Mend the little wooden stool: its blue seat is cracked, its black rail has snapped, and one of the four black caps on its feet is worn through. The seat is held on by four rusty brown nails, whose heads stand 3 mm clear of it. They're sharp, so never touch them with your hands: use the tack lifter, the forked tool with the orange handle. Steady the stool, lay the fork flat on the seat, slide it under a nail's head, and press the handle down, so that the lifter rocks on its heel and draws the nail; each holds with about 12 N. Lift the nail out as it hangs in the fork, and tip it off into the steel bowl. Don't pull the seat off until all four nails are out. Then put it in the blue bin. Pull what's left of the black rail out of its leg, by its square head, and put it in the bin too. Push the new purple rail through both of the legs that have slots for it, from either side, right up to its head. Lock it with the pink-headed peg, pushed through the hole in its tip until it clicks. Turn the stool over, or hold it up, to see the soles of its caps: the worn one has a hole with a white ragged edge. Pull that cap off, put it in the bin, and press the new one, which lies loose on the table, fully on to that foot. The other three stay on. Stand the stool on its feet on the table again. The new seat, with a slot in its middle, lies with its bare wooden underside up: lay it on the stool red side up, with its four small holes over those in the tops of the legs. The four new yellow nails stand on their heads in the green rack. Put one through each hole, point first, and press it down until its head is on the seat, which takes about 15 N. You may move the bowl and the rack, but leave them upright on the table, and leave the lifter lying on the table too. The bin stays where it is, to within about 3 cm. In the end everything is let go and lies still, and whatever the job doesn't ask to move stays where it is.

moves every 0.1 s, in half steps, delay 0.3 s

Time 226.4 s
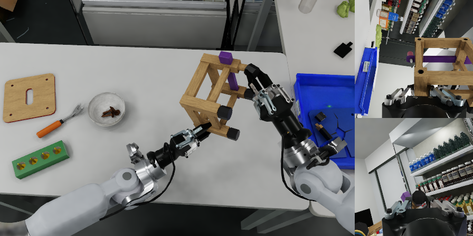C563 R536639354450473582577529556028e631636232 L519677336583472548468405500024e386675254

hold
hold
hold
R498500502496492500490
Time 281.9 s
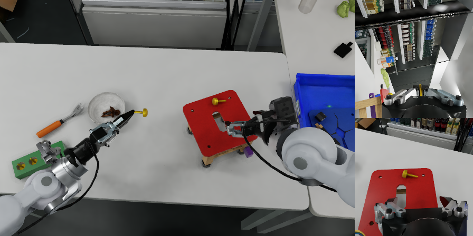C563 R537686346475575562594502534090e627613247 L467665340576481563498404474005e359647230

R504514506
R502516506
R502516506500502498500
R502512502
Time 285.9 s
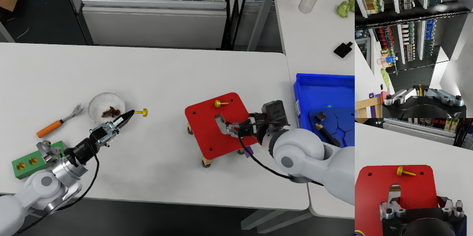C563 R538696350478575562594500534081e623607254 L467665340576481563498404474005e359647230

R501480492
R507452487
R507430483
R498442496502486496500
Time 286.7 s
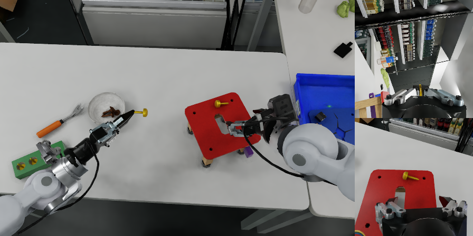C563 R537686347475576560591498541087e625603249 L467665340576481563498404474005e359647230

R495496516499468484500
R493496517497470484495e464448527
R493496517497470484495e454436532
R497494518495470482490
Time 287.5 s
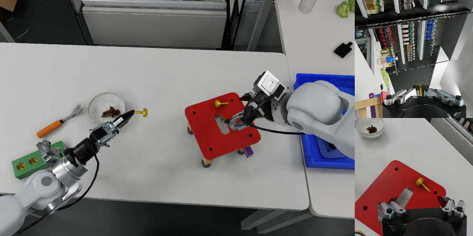C563 R531684350465585540558486580080e612586258 L467665340576481563498404474005e359647230

R500494522494470478493
R498496520492470481490
R492494523493470483493
R494496521493470483489
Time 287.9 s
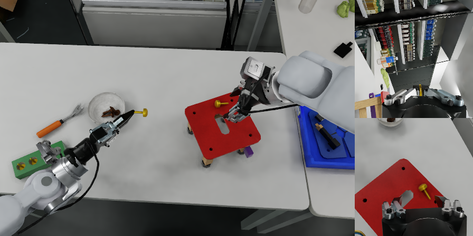C563 R529684352467590529539485591070e600577265 L467665340576481563498404474005e359647230

R491496519493470483492
R492496521493470483490
R490496521493468483493
R490496521493468483490
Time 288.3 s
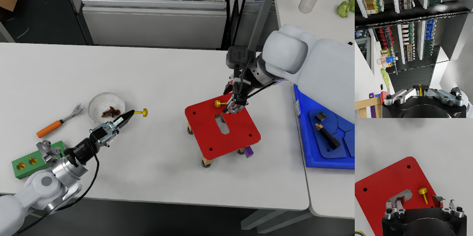C563 R527683354475596514511489599057e584574274 L467665340576481563498404474005e359647230

R490496521493470483493e450534532
R495498516497484490500e482530520
R489504509500494500500
R494510502
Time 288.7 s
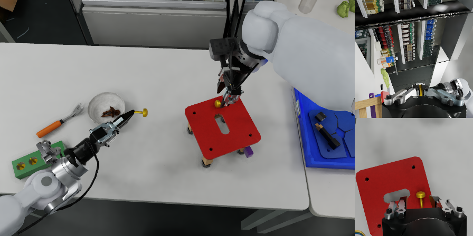C563 R525682357487599502486496599046e571576280 L467665340576481563498404474005e359647230

R496516502498496498500
R494516502498494498500
R496514504500494498500e503524510
R500508502e508518505
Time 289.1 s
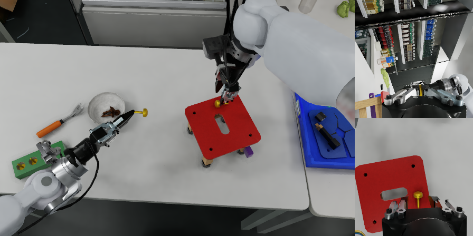C563 R524683358489599500481498598043e569580283 L467665340576481563498404474005e359647230

R494502500
hold
hold
hold
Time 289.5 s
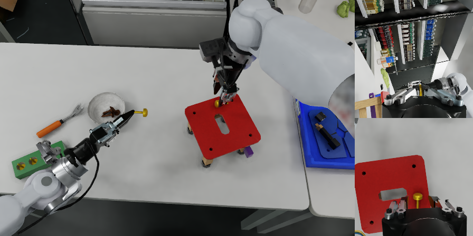C563 R524686359491600499477498597043e569584284 L467665340576481563498404474005e359647230

R504520500
R508540499498500498500
R506542498
R502532500
R498516502502498500460e510518503
R500508500500498500460e512514501
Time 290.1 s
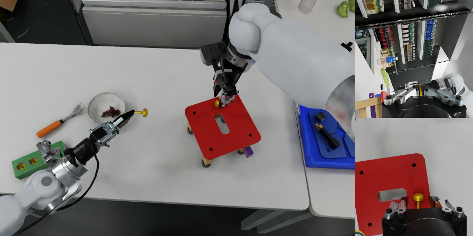C563 R524690359491600499478499597043e569586285 L467665340576481563498404474005e359647230

R496500498500500502469
R498500498500500500480
R500500500500500500480
R500500500500500500480
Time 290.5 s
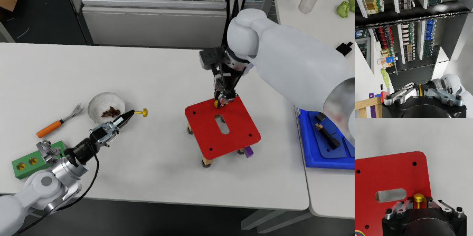C563 R525693359491600499477499597021e570589286 L467665340576481563498404474005e359647230

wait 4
R498478500
R500456500
R504450496503506510490
R509460489504512522490
R519478482504516528490e599502464
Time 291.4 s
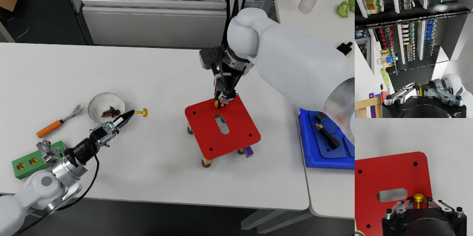C563 R525691358491600498477500597022e571588285 L467665340576481563498404474005e359647230

R516488479507516532490e607514459
R514494473505516534490
R514496471503518534490
R514494475505518534490
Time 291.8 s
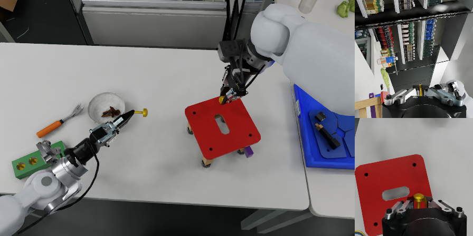C563 R527684357476597504486493599022e584586279 L467665340576481563498404474005e359647230

R516494475505516532490
R514496473505516532490
R514494475505518534490
R516496473505518534490e573552434
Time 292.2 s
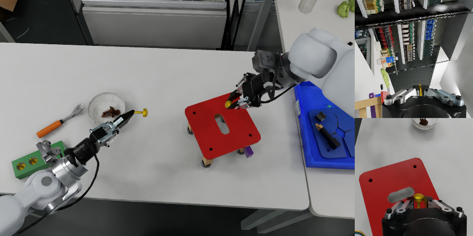C563 R530683352455588512502488599022e604590269 L467665340576481563498404474005e359647230

R516496475505516534490e567556434
R512496475505516534490
R514494477507518534490
R516496475505518534490
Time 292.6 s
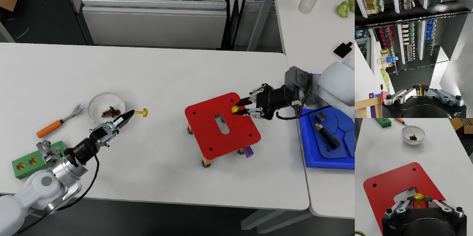C563 R534682348438575522518486597022e619599256 L467665340576481563498404474005e359647230

R518496474505516534490
R518496476505516532490
R518498476505518532490
R518496476505518534490
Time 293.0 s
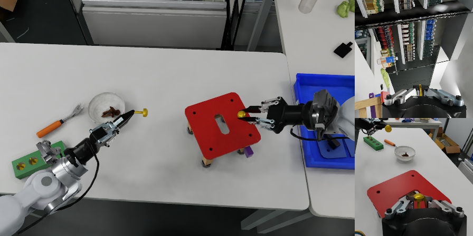C563 R537680344425556534533487594022e628608243 L467665340576481563498404474005e359647230

R518498474505518534490
R520500476505518532490
R516502479502516528490
R511506485499510518490
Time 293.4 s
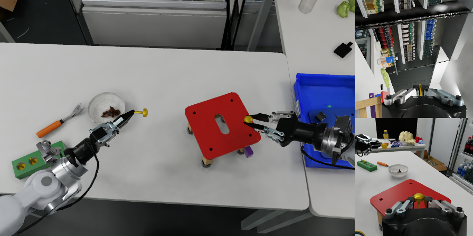C563 R540679340419538545545492589022e633614234 L467665340576481563498404474005e359647230

R505512490499504510490
R506514496500504506490
R508516497e502514494
R504514498e500514498
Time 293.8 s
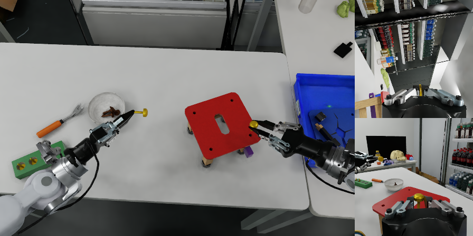C563 R543678336419521554555500583022e635618227 L467665340576481563498404474005e359647230

R504514500
R502516502
R500510502
R500506500
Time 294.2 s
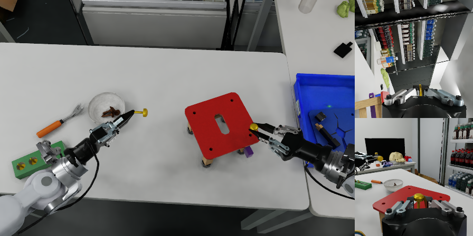C563 R544681336419519555556501583022e635620227 L467665340576481563498404474005e359647230

hold
hold
hold
hold
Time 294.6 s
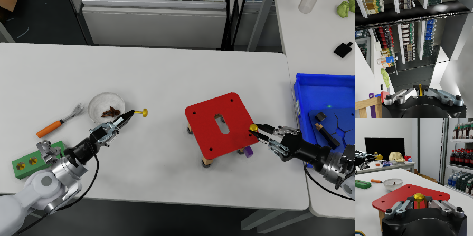C563 R544682336419519555557501582022e635620228 L467665340576481563498404474005e359647230

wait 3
R502504502
R502508504
R502510504
R502510500
R500510500
R500512500
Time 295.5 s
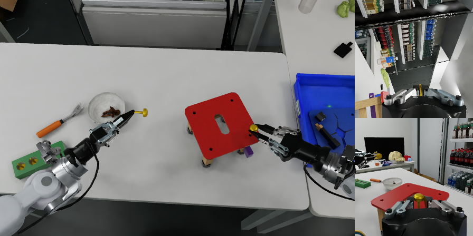C563 R544683336419519556557500582022e634621228 L467665340576481563498404474005e359647230

R500512500
R502512500
R500510500
R500510500
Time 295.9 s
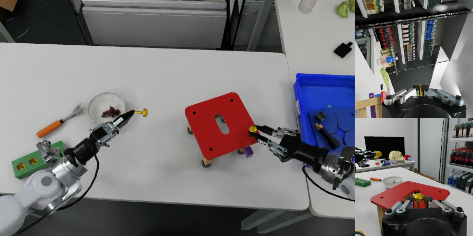C563 R544685336419519555556500583022e634621230 L467665340576481563498404474005e359647230

R500506500
hold
hold
hold
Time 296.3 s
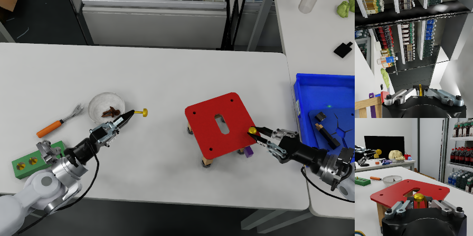C563 R544687336419519555557500582022e634622230 L467665340576481563498404474005e359647230

R500512500
R500524500
R502532496
R503530494496500500490
R503530492494500498490
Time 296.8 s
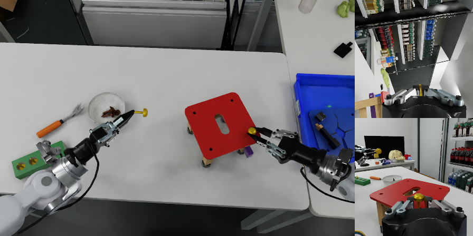C563 R544689336419519555557500582022e634622231 L467665340576481563498404474005e359647230

R505538488492500497490
R505536488492500497490
R505532488494500497490e502510494
R502514494498500498514e501510490
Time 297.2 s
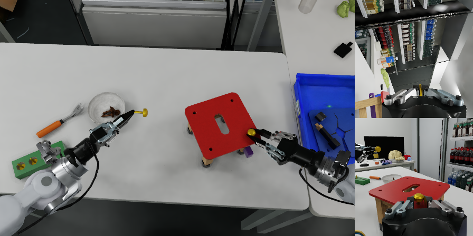C563 R544691336419518556557501582022e633623233 L467665340576481563498404474005e359647230

R498492500500500500509
R500490500500500500507
R502490502
R502490500493500489500
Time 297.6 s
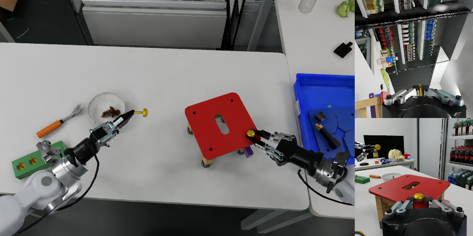C563 R544692336419518556557501582023e633624232 L467665340576481563498404474005e359647230

R502490500484500475500
R502482500484500471500
R500478500484500471500
R498478500484500471500
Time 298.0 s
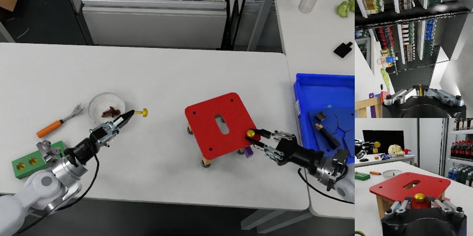C563 R544693336420527554557501582030e634623230 L467665340576481563498404474005e359647230

R496476502484500471500
R498478502484500471500
R496476502484498471500e495488514
R496478500484498471495e492486525
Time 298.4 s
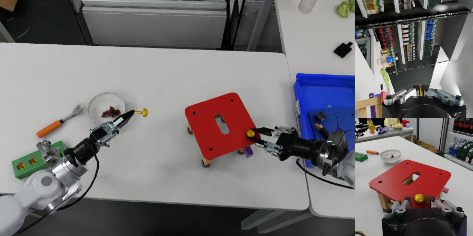C563 R545692335429551549557501582030e635618227 L467665340576481563498404474005e359647230

R494478500484498473495
R494482500486498475490
R496484504488498479492
R496494502493500489484
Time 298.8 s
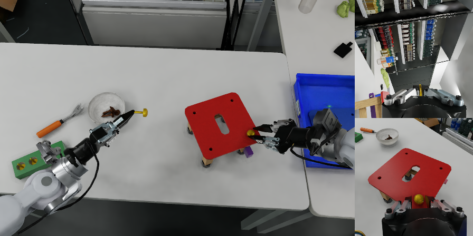C563 R546690335441569541558500582029e634615230 L467665340576481563498404474005e359647230

R497498506500500498487
R500508500500500500493e495476508
R500514498e493472511
R506520496498500496500
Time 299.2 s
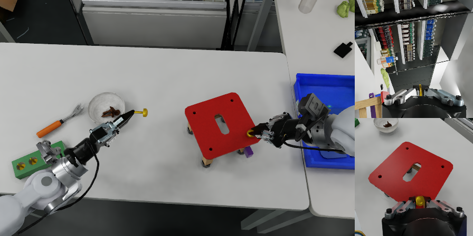C563 R545688335452581534557499582011e631610237 L467665340576481563498404474005e359647230

R505524494496500496500
R505530492494500497500
R509540485492502497500
R510548481490502495500e491482515
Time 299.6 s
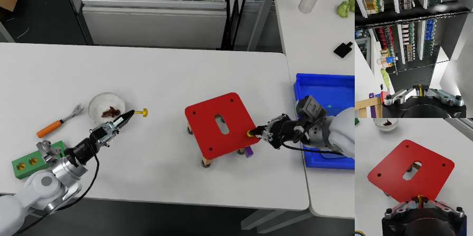C563 R545690335452581534557499582005e631607238 L467665340576481563498404474005e359647230

R512554477490500495500e489478517
R516552475489500493500
R518552472487502493500
R518552472487502493500
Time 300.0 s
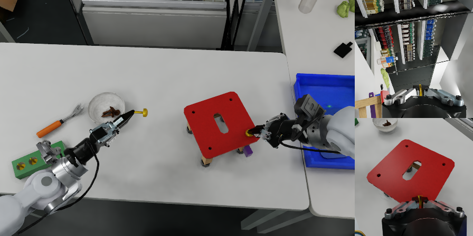C563 R544691336451580534557500582004e630606240 L467665340576481563498404474005e359647230

R518552470489502493500
R516536477492502495500
R514522481496502496500
R513508487498502498500
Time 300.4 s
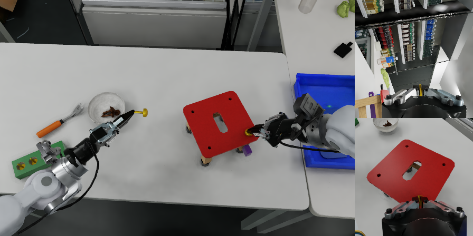C563 R543691336451580534557500582004e629604241 L467665340576481563498404474005e359647230

R509494493500500500500e499482492
R506476496e498472494
R498460496498500502500
R472462498495506516505
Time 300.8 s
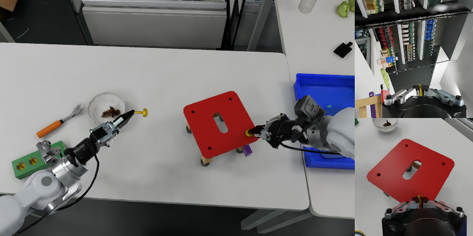C563 R544691336451580534557499582004e629603240 L467665340576481563498404474005e359647230

R454476500490512529505
R448486498489514533505
R450488500489514533500e499506508
R450488498489514533505e497506508
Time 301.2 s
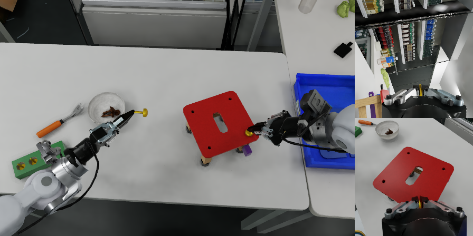C563 R541685335446577534559506580006e629601239 L467665340576481563498404474005e359647230

R450492496488512531500
R445490494489512533505
R444488497489512533500
R444488497489512533505
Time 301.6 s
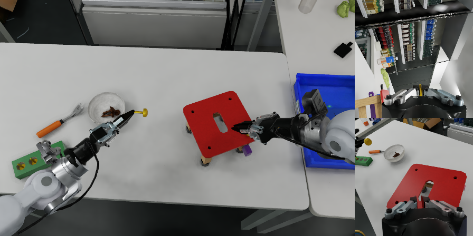C563 R530682335432565534563528572012e629603241 L467665340576481563498404474005e359647230

R444488497489512533500
R443488495489512535505
R443488495489512535500
R443490493489512533505
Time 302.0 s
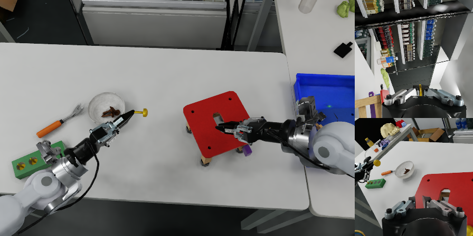C563 R519679335421550537560549563017e629608243 L467665340576481563498404474005e359647230

R443488493489512533500e493544517
R445488492489512533505e491546517
R448488496488512531500
R447488494490510529505
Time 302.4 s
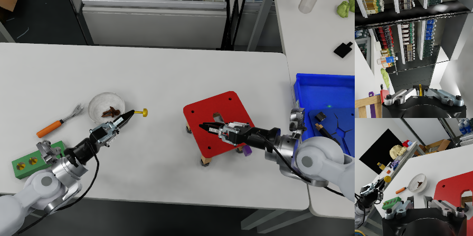C563 R509676335415534541553566554021e627613246 L467665340576481563498404474005e359647230

R449486494490508529500
R453490494490508527500
R457488495492508527500e483546517
R459488493492508525505e483548515
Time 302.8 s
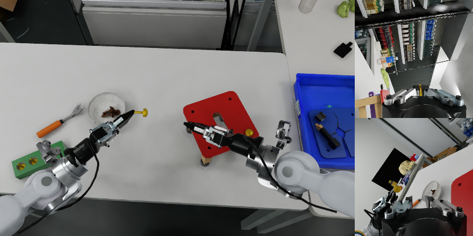C563 R498674335414516548539581543027e624622251 L467665340576481563498404474005e359647230

R461490495492508525500
R461488495494508523505
R466490497494508521500
R468488497494506521500
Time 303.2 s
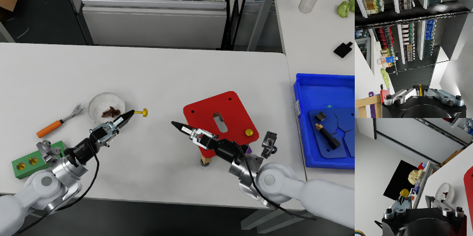C563 R490672335415504553526590535031e621630255 L467665340576481563498404474005e359647230

R470490496493506519500
R484494499497504512500
R486492499497502510500
R486492503497504510500
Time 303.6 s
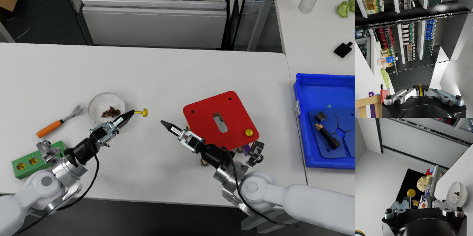C563 R484670335418495557516594530034e617636259 L467665340576481563498404474005e359647230

R482490499499504510500
R490494501498502506500
R492494501499502508500e494520497
R490492503499504510500e492526497
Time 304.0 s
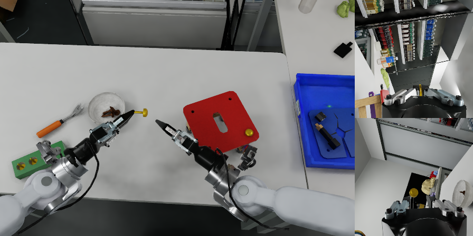C563 R480669334421491560509596527034e614640261 L467665340576481563498404474005e359647230

R486494499497504510500
R490492501498502506500
R496494500
R500494502
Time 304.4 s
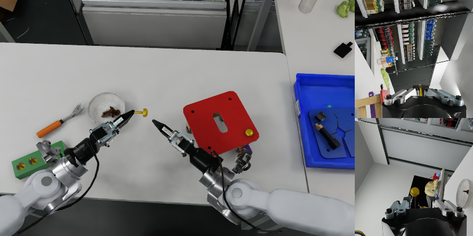C563 R478669334423487562504597525034e612645261 L467665340576481563498404474005e359647230

R500494502
R500494502
hold
hold
hold
